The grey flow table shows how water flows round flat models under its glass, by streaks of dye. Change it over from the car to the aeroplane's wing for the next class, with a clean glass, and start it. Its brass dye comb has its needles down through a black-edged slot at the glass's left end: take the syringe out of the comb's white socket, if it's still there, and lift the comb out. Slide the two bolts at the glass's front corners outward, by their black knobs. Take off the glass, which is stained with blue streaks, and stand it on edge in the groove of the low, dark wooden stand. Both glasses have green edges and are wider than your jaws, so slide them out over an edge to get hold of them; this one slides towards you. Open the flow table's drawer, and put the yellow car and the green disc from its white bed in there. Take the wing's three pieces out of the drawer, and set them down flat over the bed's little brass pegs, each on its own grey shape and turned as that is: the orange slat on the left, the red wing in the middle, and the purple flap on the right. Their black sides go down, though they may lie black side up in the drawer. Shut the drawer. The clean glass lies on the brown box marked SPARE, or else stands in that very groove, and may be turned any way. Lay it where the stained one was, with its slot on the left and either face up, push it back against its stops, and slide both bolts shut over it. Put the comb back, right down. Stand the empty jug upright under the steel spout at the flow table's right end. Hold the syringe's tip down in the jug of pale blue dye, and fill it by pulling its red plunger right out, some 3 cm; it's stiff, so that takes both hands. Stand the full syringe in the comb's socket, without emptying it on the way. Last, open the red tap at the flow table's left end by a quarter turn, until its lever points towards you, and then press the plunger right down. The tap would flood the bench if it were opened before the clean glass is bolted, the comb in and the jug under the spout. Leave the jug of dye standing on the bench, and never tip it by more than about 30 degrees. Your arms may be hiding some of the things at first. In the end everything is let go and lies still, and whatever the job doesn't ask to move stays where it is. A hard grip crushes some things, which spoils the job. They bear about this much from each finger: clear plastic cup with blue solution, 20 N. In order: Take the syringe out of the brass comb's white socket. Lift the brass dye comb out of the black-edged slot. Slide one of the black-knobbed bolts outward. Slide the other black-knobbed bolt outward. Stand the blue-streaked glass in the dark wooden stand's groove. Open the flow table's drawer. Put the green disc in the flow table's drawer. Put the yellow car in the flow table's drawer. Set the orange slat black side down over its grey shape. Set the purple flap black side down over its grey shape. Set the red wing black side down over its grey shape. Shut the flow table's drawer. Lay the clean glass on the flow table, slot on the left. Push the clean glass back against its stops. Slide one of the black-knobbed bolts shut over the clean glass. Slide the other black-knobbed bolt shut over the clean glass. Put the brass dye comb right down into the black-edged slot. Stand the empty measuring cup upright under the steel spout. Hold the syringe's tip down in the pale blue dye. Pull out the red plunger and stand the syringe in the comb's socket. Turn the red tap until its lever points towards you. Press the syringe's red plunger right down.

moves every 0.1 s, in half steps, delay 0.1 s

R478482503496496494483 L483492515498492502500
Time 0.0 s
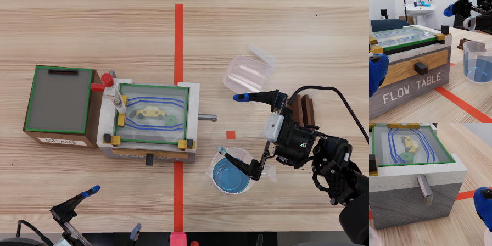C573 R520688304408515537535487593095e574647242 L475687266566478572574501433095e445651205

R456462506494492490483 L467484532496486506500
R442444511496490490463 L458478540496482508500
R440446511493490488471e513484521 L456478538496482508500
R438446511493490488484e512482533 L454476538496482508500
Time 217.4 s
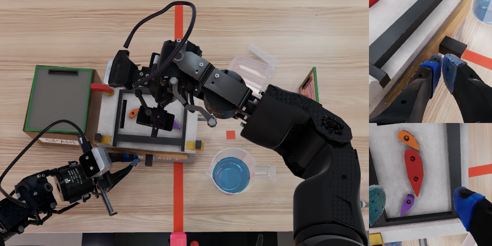C573 R489685312476597509520496598060e549636279 L482703290585534541543500410003e420644238

R554456491504514506500 L494468466498498498500
R562456491504514508500 L492480464492500500500
R552464493504512506500e564470489 L494494464490500502500
R546472494502512504500e554466493 L493490478490494504500
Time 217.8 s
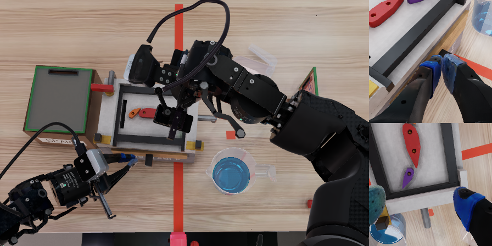C573 R497677310473595514528494596060e558635277 L481696289583532545547501412003e417640235

R540470498504510502500 L491486486488490505500
R526480501504506502500 L486472499486482503500
R510492502 L480466505482474505500
L476466509480472505500
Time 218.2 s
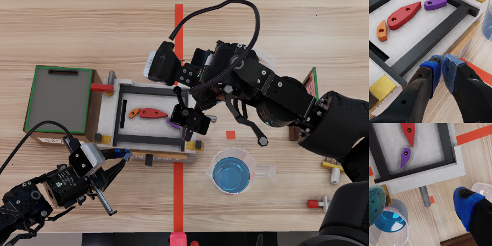C573 R504674310472595517533493594060e566631275 L478690292575537555559498420003e414635233

Re504484506 L476470507478472505500
Re504484506 L473478511478470505500
L475482513478470505500
L471490515480470505506
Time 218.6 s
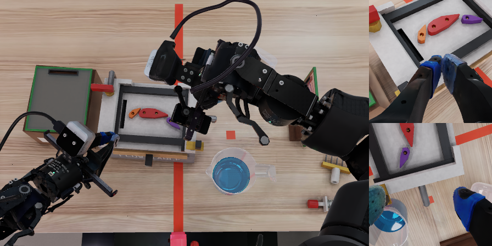C573 R504673310472594517533493594060e566629276 L472683298558546567578491438003e411629232

L471490517480472505506
L469494522480470505508
L469492528484470505506
L469494530484470503511
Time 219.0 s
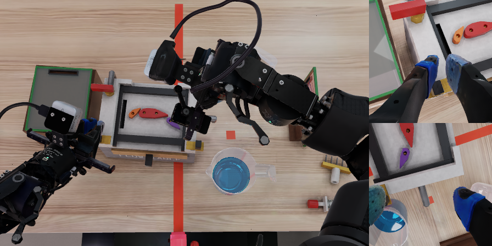C573 R504673310472594517533493594060e566629276 L465682303541556572590488458009e410627232

L471496529484470503509
L471496531486468503514
L474496533486470503510
L474498533486470501515
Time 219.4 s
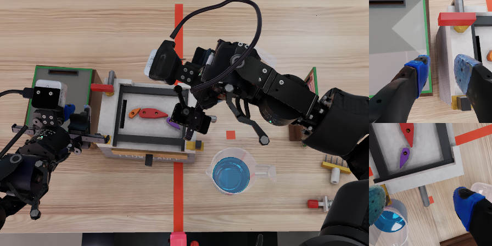C573 R504673310472594517533493594060e566629276 L456681310518567572598488487025e412631235

L468500538488468503510e525542521
L466502538488466503515e527544527
L470504536488466503510
L472504535486468503515
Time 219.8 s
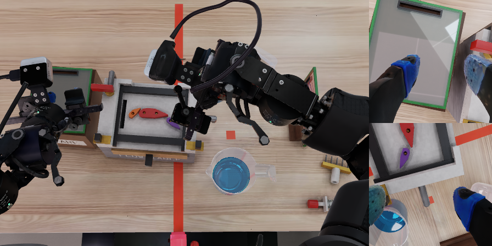C573 R504673310472594517533493594060e566629276 L449681316500573568599489511041e415637239

L472506533488464501510
L477516527484464499516
L478508533486466501511
L477506531486466501513
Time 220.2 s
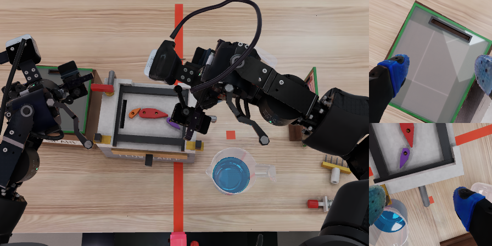C573 R504673310472594517533493594060e566629276 L440681324480580556592495540062e431651245

L477502531486466503508
L481502527486466505510
L483502525484466505506
L493502520484468505506
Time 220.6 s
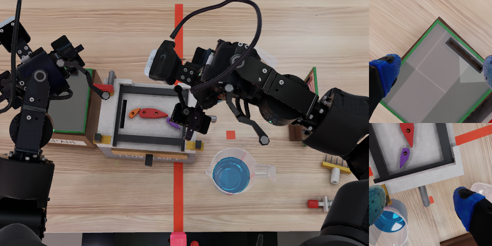C573 R504673310472594517533493594060e566629276 L434682329466584541578502562075e443654256

L497502516484470507500e579488552
L506502510488480507500
L512504503490490504500
L506510500492496504500
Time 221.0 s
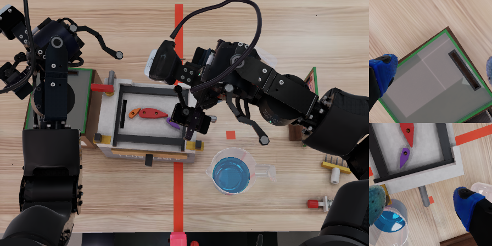C573 R504673310472594517533493594060e566629276 L433682331456586527564509576079e455652265

L498518498494498504500
L498516498
L496514496e532502498
L496514496e536502496
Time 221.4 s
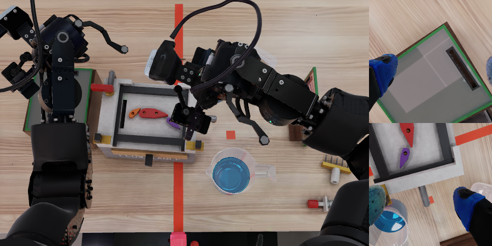C573 R504673310472594517533493594060e566629276 L433684332456586523562511578080e459652267

L504522496
L504522496
L498518494
L496512494496502504500
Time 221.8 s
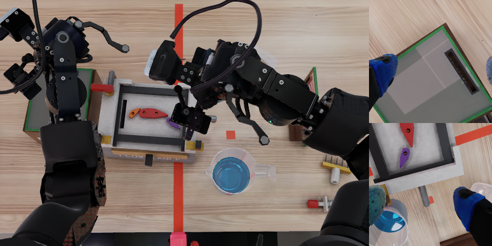C573 R504673310472594517533493594060e566629276 L434686332456586524562510578080e463652267

L496510494e512502497
L496508494496504504500e512502497
L500506496496504504500
L498504498498504504500
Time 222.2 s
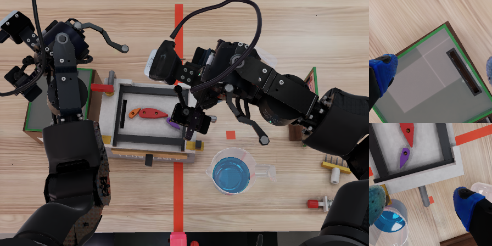C573 R504673310472594517533493594060e566629276 L434687331456587523561510579080e465652267

L494502496498504506500
L496502496
L498504496
hold
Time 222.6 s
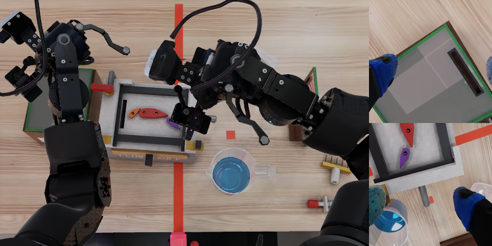C573 R504673310472594517533493594060e566629276 L434688331455586523562512578080e465652267

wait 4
L500516500
L502534502
L504544498
L504544494
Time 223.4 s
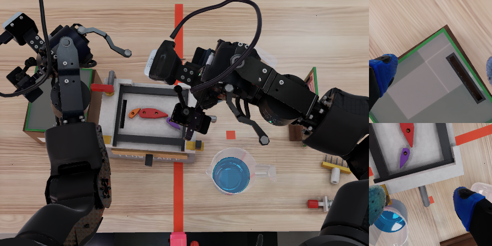C573 R504673310472594517533493594060e566629276 L433690332453585525563512577080e465652266

L501526488
L503512478
L503504472
L500502468
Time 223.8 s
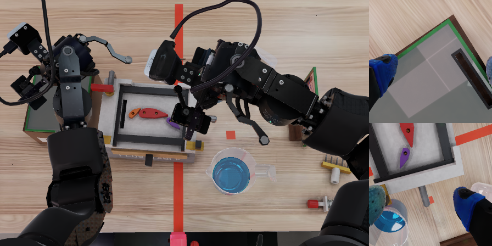C573 R504673310472594517533493594060e566629276 L433695330454585524562513577080e465654264

L500506464
L502508464
L502510466
L503510474
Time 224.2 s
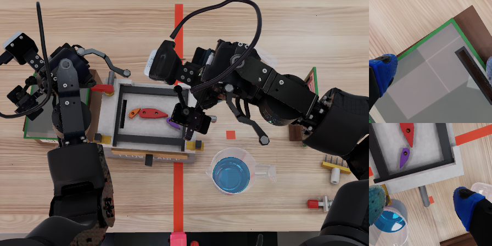C573 R504673310472594517533493594060e566629276 L432694325453585525562512578080e466656259

L505510478
L505510478
L505512476496500496500
L505512474496500496500
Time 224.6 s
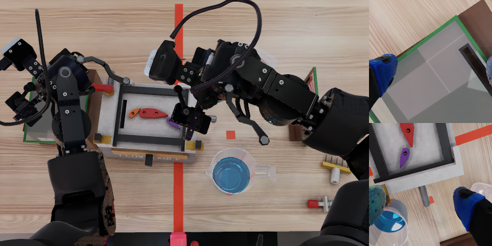C573 R504673310472594517533493594060e566629276 L432693322453584525562511578080e466658256

L505512474494500496500
L505512480494500496500
L507512486496500496500
L508512490496498496500
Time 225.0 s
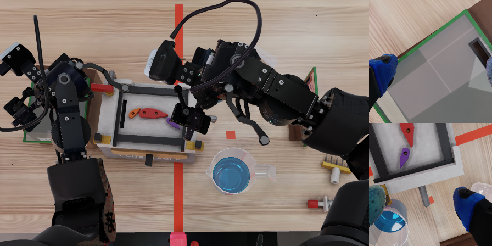C573 R504673310472594517533493594060e566629276 L432693320453584525562512577080e466658254

L506512490496498496500
L506512492496500496500
L506512492496500496500
L508512492496500496500
L506512492
L506512492
L506510494
L506510494
L506510494
L506510494
L506510494
L506510494
L506510494
L506510494
L506508500
L506504508
L506496510
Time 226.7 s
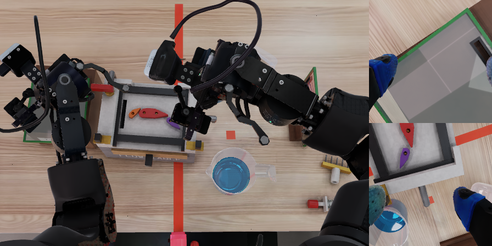C573 R504673310472594517533493594060e566629276 L432693320452584525562512578080e466658255

L507490512
L504478510
L502466510
L497462512506504502500
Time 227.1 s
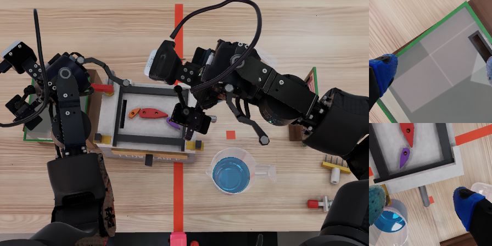C573 R504673310472594517533493594060e566629276 L433693319455587521562514577080e466658256

L491462514510506504500
L487468515512512505500e502502496
L485476513512516505500e497506488
L485482511512524505500
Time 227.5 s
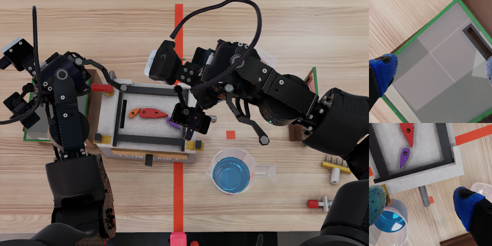C573 R504673310472594517533493594060e566629276 L434691320459588524568512572080e466658255

L487482513512532505500
L483482513510536508500
L483484517510536506500e445508479
L483480515508536506500e437504481
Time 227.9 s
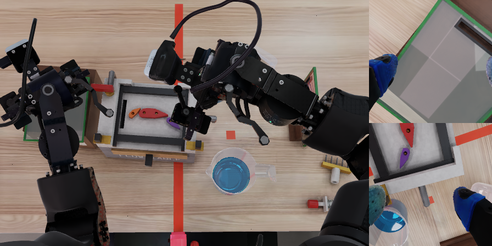C573 R504673310472594517533493594060e566629276 L435692320468588535584509554080e463660251

L475472511506538510500
L484468507502536506500
L496470502498536504500
L514468495494534502500
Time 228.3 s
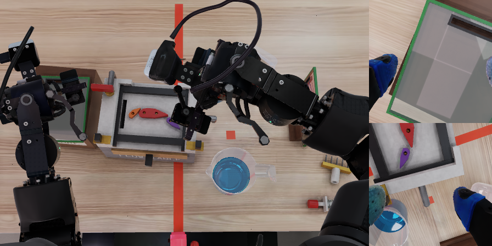C573 R504673310472594517533493594060e566629276 L435691319479589540595509529080e453660247

L527466489490532502500
L540460490492530502500e380460500
L536458496498524504500e342434506
L504460490499522516500
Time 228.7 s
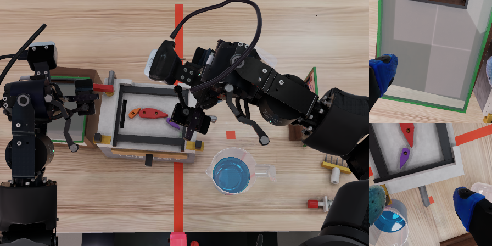C573 R504673310472594517533493594060e566629276 L445688315492594534599505509080e444658247

L496462498503518516500
L508464510508512510500
L509472514508508506500
L505482514508506504500
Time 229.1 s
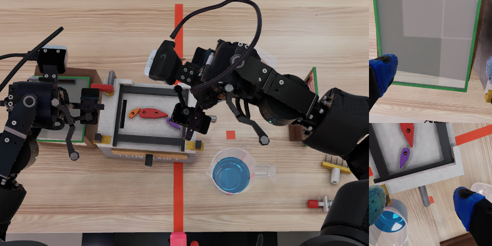C573 R504673310472594517533493594060e566629276 L446686311490595531599511499080e428649248

L503490514508506502500e482482507
L505492514508504502500e480480509
L497490518510502504500
L497490522512502503500
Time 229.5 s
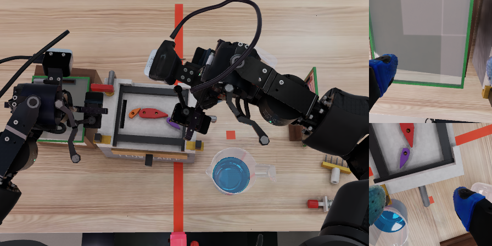C573 R504673310472594517533493594060e566629276 L448687310491595529599510497080e426647249

L499498520510502502500
L499500518510502502500
L501500514508502502500e490490504
L503494514508504502500e490488506
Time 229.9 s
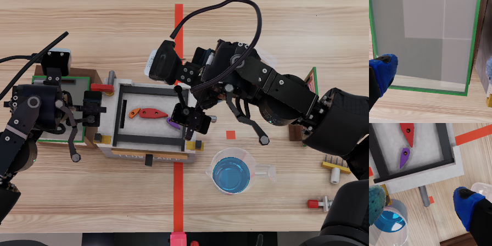C573 R504673310472594517533493594060e566629276 L447689311490595531599511497080e426647249

L497486516508502504500
L495480522512500503500
L499482522510502502500
L499482520510502502500
